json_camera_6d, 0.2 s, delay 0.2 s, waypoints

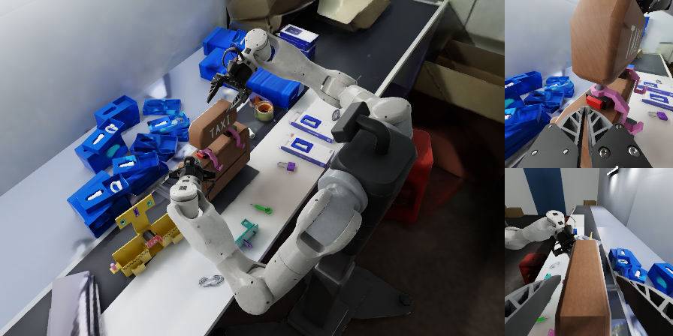R -109 -210 1288, -54 83 -14, -81 -46 38, 82. L -193 -23 1297, 1 -50 87, 100 1 -1, 0. Camera 1227, 0 -64 -77
{"right": {"position": [-0.109, -0.210, 1.288], "rotation": [-0.252, -0.312, -0.916, -0.806, -0.457, 0.377], "gripper": 0.082}, "left": {"position": [-0.193, -0.023, 1.297], "rotation": [0.006, -0.865, -0.501, 1.000, 0.012, -0.007], "gripper": 0.000}}

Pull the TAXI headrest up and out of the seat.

{"right": {"position": [-0.112, -0.187, 1.309], "rotation": [-0.261, -0.311, -0.914, -0.803, -0.456, 0.384], "gripper": 0.082}, "left": {"position": [-0.193, -0.023, 1.297], "rotation": [-0.002, -0.869, -0.494, 1.000, 0.000, -0.003], "gripper": 0.000}}
